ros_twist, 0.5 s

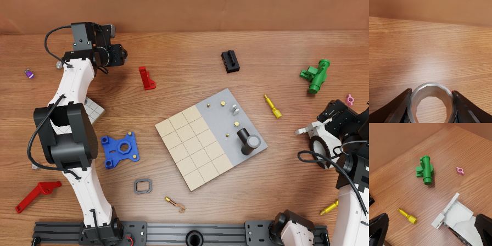R 286 -384 260, 74 -33 -58, -54 -82 -22, 94. L 575 255 120, 62 -31 -72, -15 -95 28, 41. Camera 25 33 888, 36 0 -93, 0 -100 0

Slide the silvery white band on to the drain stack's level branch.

right_twist: {linear: {x: 0.000, y: 0.000, z: -0.001}, angular: {x: 0.00, y: 0.00, z: 0.00}}
right_gripper: {position: 0.094}
left_twist: {linear: {x: -0.046, y: -0.093, z: 0.045}, angular: {x: -0.15, y: 0.15, z: -0.05}}
left_gripper: {position: 0.000}
